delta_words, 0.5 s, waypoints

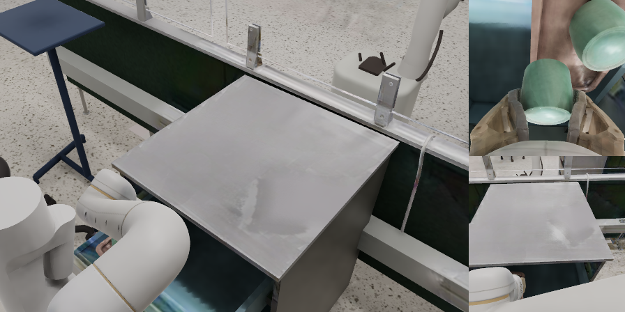R -216 984 799, 26 88 39, -83 -1 56, 64. Camera 914, 0 67 74, 100 0 0

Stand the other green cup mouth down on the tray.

R left 31 down 42 away 47 tipaway 1 ccw 2 tipright 2 close 41
